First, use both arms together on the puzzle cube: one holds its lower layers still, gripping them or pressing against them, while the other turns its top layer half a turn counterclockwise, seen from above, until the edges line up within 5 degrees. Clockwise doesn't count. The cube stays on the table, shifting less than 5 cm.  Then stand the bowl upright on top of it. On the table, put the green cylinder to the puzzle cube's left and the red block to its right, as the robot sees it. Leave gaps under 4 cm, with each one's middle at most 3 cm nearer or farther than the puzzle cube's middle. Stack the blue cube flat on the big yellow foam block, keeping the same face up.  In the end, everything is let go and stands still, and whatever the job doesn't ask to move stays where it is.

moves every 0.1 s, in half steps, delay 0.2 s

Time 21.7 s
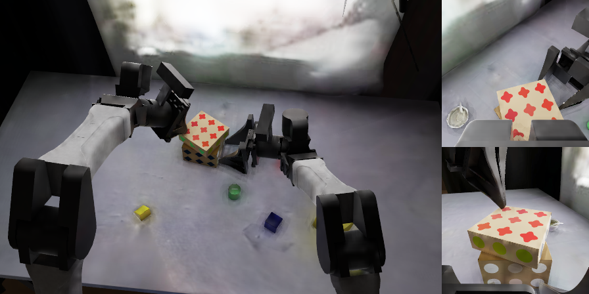C555 R501704392405517524525503597060 L480685392563563546560500420000

R494498503 L503524474491498507500
R494498503 L507524469491496507500
R494500501 L507526471491496509500
R496500500 L509526469491496509500
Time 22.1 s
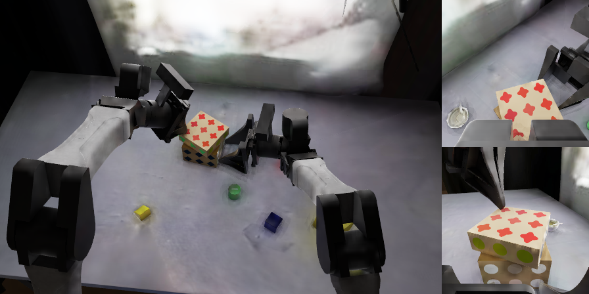C555 R501704392405517524525503597060 L480685391563562547560500420000

R496500500 L511524469491498507500
R496500500 L511524469491498507500
R496500500 L509524475490498505500
R496500500 L508524477490496505500
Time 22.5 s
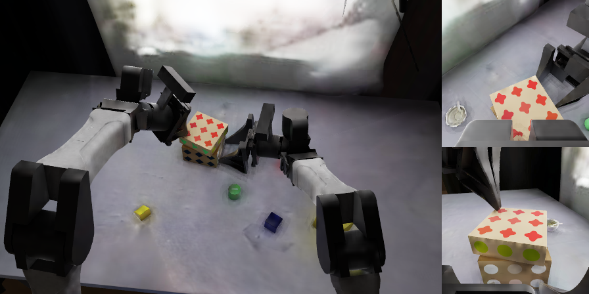C555 R501704392405517524525503597060 L481685390562563547560501420000

R496500500 L506524479490496505500
R496500500 L506524479490496505500
L506524479490496505500
R496500500 L506524479490496505500
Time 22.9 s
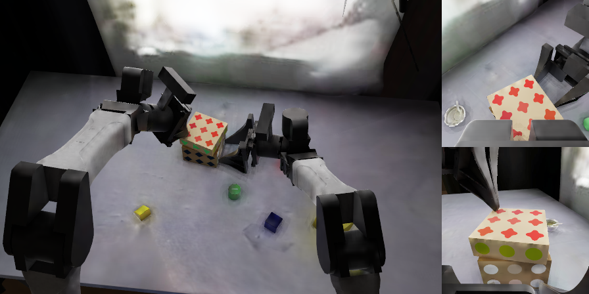C555 R501704392405517525525503597060 L481685389562563547560501420000

L506524479490496505500
L506524479490496505500
L506524479490496505500
L506524479488496505500
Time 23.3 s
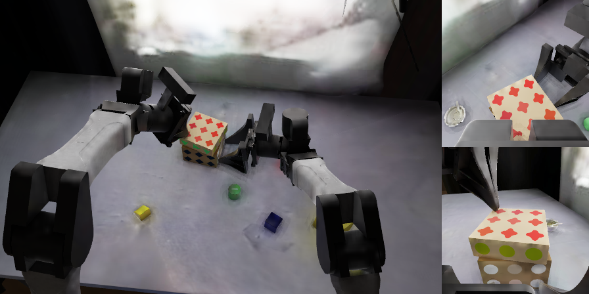C555 R501704392405517525525503597060 L481685389562563547560502420000

L509524475488498505500
L511524473490498505500
L513524468490498505500
L516524466488498505500
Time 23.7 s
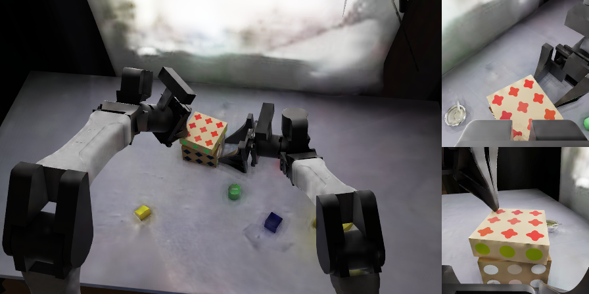C555 R501704392405517525526503597060 L481685389562563548560502420000

L515524468488498505500
L513524472488498503500
L511524475488498503500
L512524477488498503500
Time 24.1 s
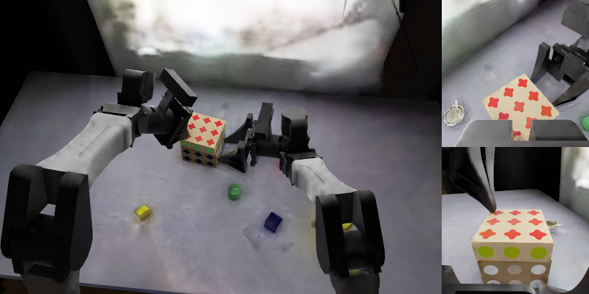C555 R501704392405517525526503597060 L482685388561563548560503420000

L512524477488498503500
L512524477488498503500
L512524477488498503500
L512524477488498503500
R524460499508500499500 L506496485498498500500
R548420499516502500500 L503468494506500499500
R574406500522504496500 L502452496508500499500
R591394500525506493500 L500436498512500499500
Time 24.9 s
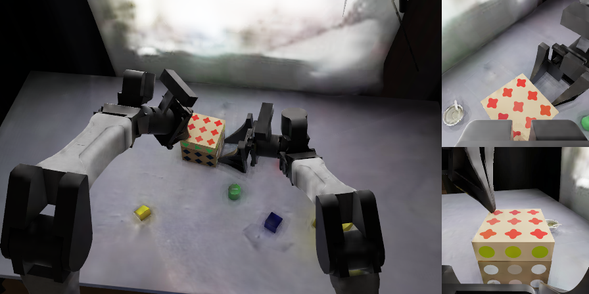C555 R501704392405517525525503597060 L482685388561563548560503420000

R612398508529510489500 L500420500518500498500
R595430506523510491500 L500420504518500496500
R594458498515510488500 L493418513519500494514
R595478486505510487500 L488418521519500492509
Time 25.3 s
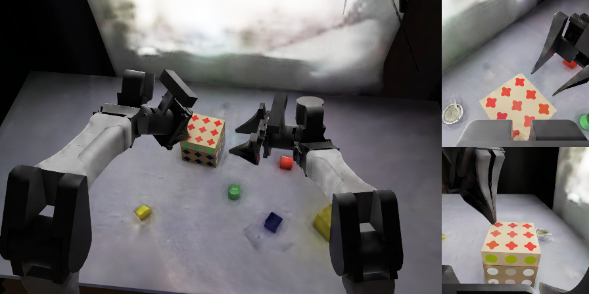C555 R510692392406518528527493596060 L481684387561563547560502420000

R603480483502510486500 L485418530521502490507
R617468487508514483500 L471434545523504486514
R622458491510514483500 L462450562524506481523
R622452491512514481500 L458468573522506480507
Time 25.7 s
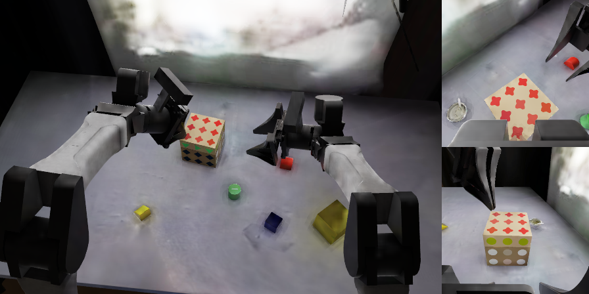C555 R519692390407524529529495596060 L480683387562562548560502420004

R590454498514510484500 L475476551516506484500
R583462503516510484500 L479484547514508484519
R584466499510510485500 L476480557518510482520
R596474492504512483500 L471486567520512480508
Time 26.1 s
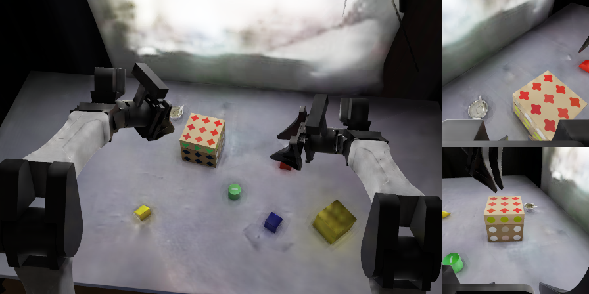C555 R534692387411533532533497594060 L470685396566554552562501421032

R587468501509512487500 L474480553518508484500
R574484494505510487505 L472480553518508484517
R556500480495508490505 L476474559520508484518
R545508473491508493500 L479476563520508482507
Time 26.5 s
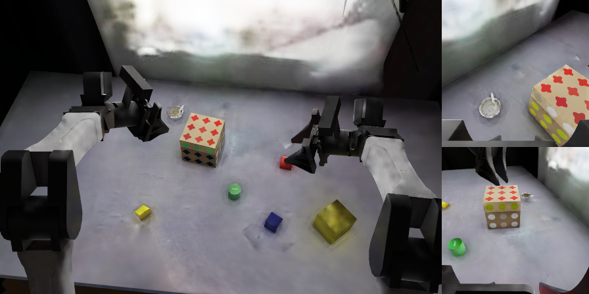C555 R541693385414538533535499593060 L465691402570548552560498420045

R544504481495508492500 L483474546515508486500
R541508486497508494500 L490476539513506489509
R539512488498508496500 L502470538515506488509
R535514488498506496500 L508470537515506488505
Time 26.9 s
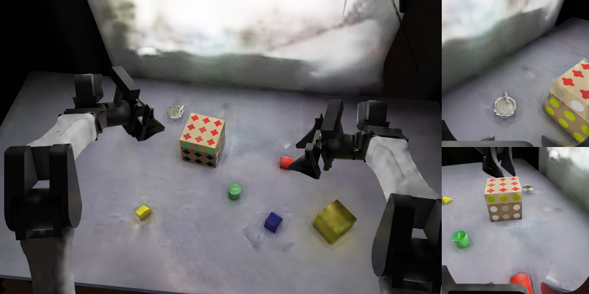C555 R544695382415542532536503593065 L460696409575541552559497419065

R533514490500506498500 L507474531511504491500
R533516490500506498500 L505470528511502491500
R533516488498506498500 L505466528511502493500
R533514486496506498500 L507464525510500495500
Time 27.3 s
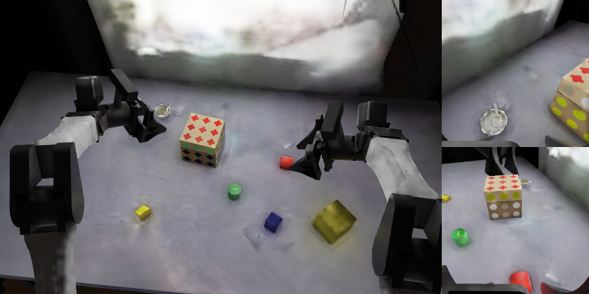C555 R545696382415543532536502593065 L461700412577537552557497418072

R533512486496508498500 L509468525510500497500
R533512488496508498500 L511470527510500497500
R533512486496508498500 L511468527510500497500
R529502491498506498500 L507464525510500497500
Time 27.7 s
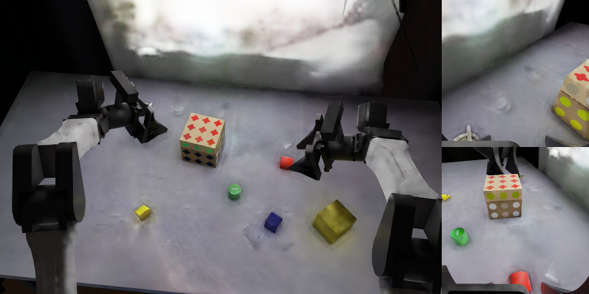C555 R545697382415543532536501593065 L461701412578535552557496418072

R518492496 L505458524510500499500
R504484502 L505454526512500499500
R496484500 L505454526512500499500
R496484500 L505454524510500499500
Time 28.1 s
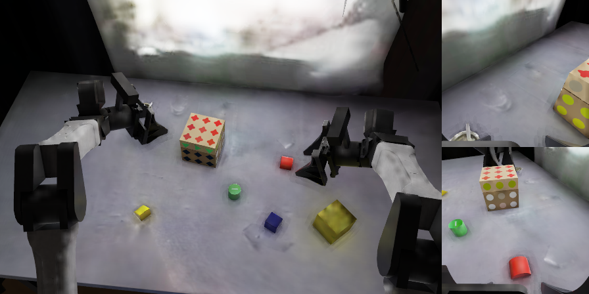C555 R549700381417544534540504592065 L461703413578535552557495418072

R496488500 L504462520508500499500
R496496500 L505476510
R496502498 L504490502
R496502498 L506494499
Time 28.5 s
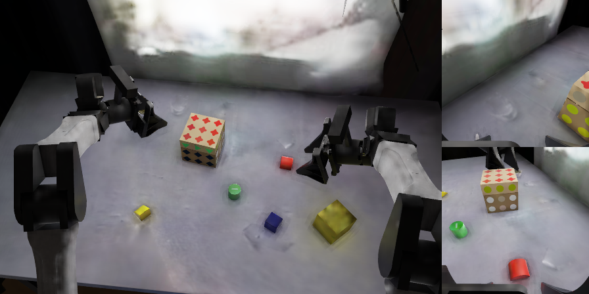C555 R550698381417544535540502592065 L461698416578533554557499418072

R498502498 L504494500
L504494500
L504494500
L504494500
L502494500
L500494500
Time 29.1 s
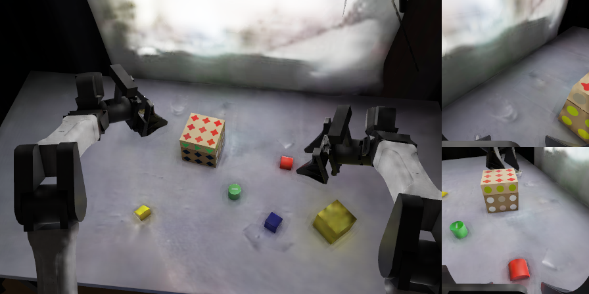C555 R550698381417544535540502592065 L461698416578533554557498418072

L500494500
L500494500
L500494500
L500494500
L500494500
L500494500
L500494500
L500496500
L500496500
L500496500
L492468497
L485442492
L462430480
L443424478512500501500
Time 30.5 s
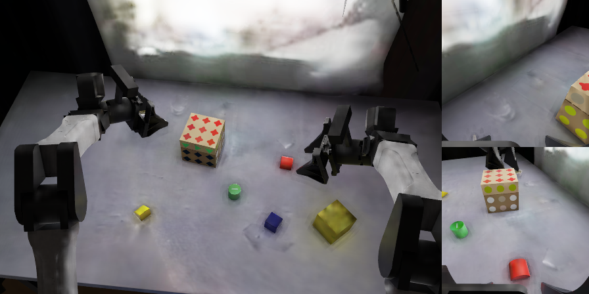C555 R550698381417544534540503592065 L461698415578534553557495418072

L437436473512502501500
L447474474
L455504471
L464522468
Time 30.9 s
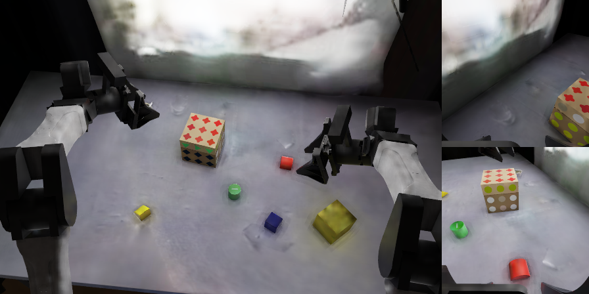C555 R550698381417544534540503592065 L456685413578532554557500418072

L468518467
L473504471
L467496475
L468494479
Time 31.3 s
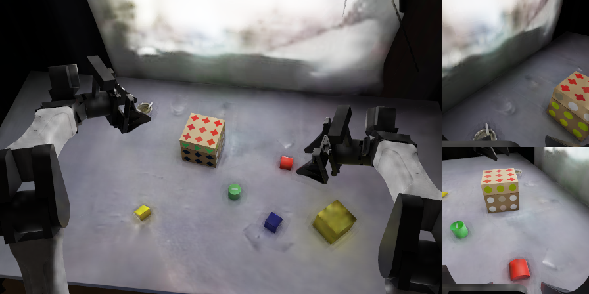C555 R550698381417544534540503592065 L452686409578533553557498418072

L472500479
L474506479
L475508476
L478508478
